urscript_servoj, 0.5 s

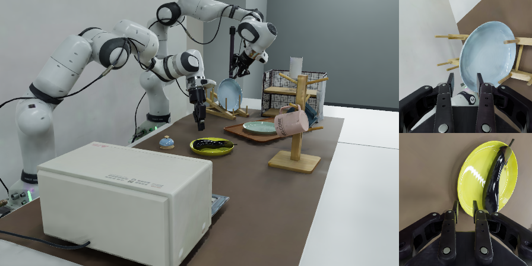R joints 46 37 23 -81 -39 98 41, 373 128 66, 29 -36 -89, 57 -68 46, 27. L joints -12 -2 15 -112 25 73 -56, 352 608 231, -65 30 -70, 63 -31 -71, 39. Camera 999 -1325 537, -38 87 -30, 92 40 0
servoj([0.8067, 0.6431, 0.4002, -1.4157, -0.6731, 1.7050, 0.7104]) # right
rq_move(178) # right
servoj([-0.2043, -0.0336, 0.2645, -1.9533, 0.4402, 1.2800, -0.9757]) # left
rq_move(143) # left

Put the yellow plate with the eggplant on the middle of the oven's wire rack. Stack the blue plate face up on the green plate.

servoj([0.8308, 0.7083, 0.3852, -1.3527, -0.7015, 1.7146, 0.7216]) # right
servoj([-0.1930, -0.0519, 0.2749, -2.0066, 0.4745, 1.2968, -0.9731]) # left
